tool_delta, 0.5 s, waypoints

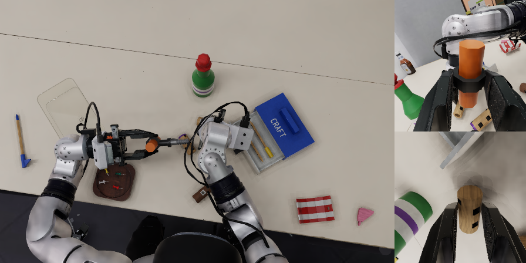R 31 947 265, -2 91 41, -26 39 -89, 22. L -92 817 189, 100 -9 4, 8 44 -90, 28. Camera 970, 0 97 25, 100 0 0

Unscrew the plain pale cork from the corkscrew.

R496501508500500500478 L501504498496498525472
